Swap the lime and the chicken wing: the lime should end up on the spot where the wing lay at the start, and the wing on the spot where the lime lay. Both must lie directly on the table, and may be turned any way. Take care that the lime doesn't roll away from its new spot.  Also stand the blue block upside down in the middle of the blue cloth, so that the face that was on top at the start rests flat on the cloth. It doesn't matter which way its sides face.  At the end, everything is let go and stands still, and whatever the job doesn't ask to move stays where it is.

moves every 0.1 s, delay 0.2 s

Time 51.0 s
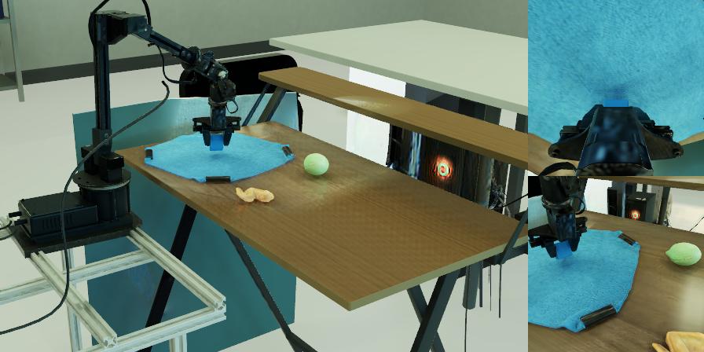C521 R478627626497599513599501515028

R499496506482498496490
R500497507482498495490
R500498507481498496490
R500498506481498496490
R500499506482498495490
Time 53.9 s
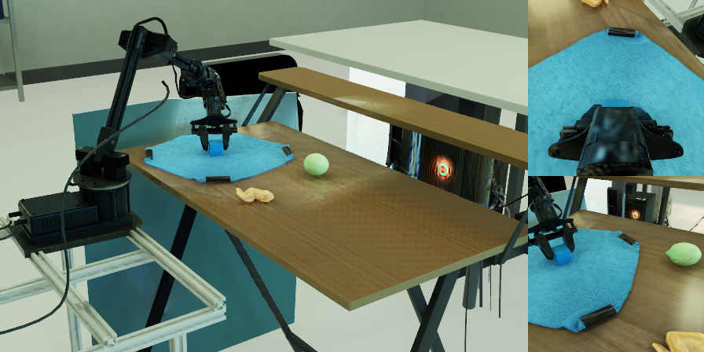C521 R477629626511570430599501516042

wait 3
R499488502507500502500
R499475504515500503500
R499470503518500503500
R500465502519501503500
R499468500518501504500
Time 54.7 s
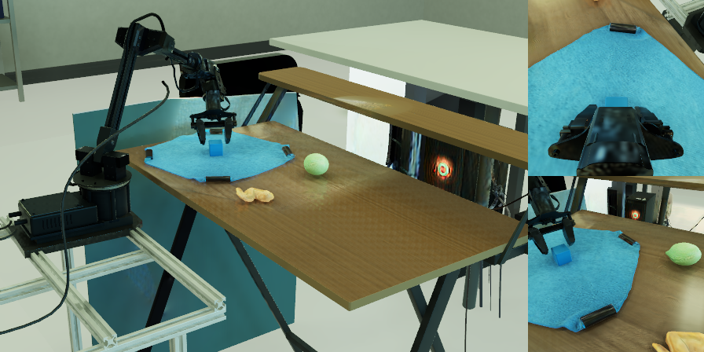C521 R477623630512580442598499518043

R500469498518501504500
R500482497511501503500
R500494496503501502500
R499501497
R498502497
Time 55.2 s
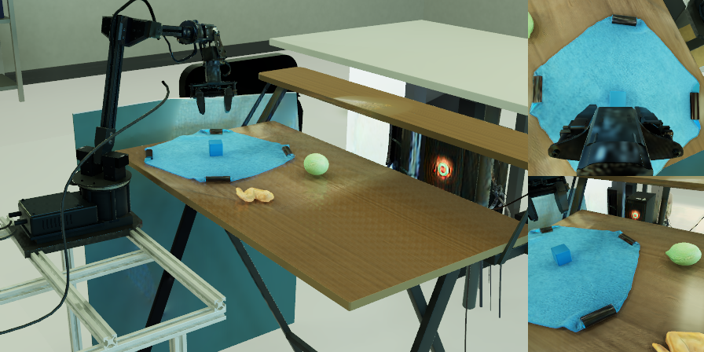C521 R477611631509592462598498517043

R498502497
R498502497
R499501497
hold
hold
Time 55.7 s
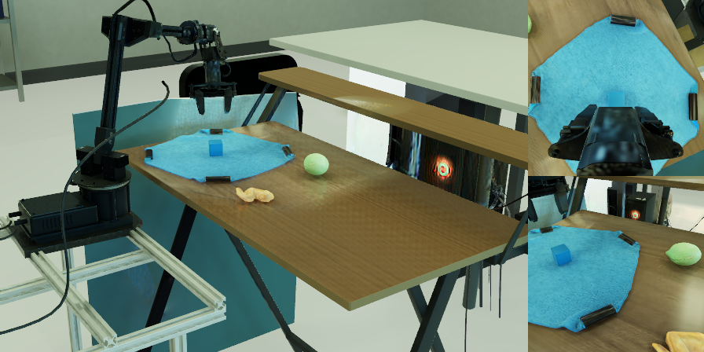C521 R477611630507592462599499517043

hold
hold
hold
hold
hold
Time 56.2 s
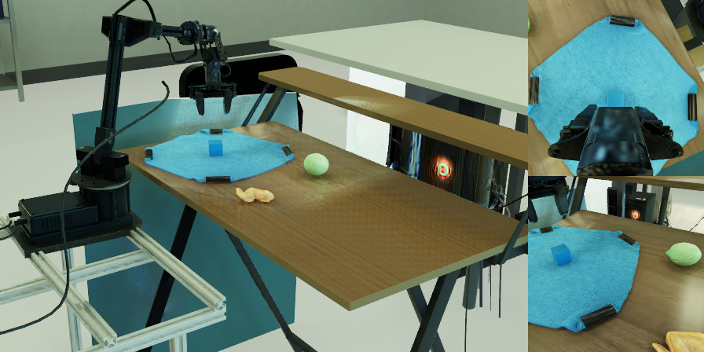C521 R477612630507592461599500517043

hold
hold
hold
hold
hold
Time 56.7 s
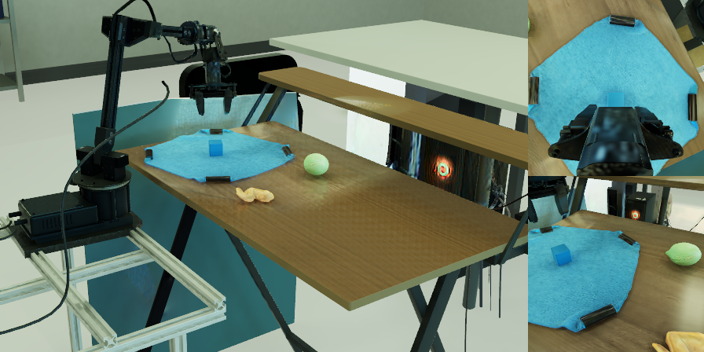C521 R477612630507592461599500517043

hold
hold
hold
hold
hold
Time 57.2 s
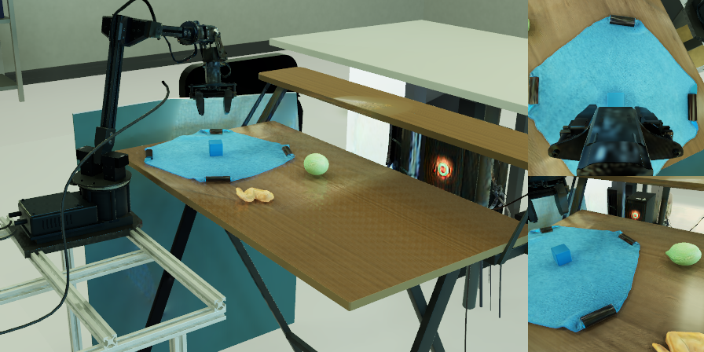C521 R477612630507592461599500517043

done
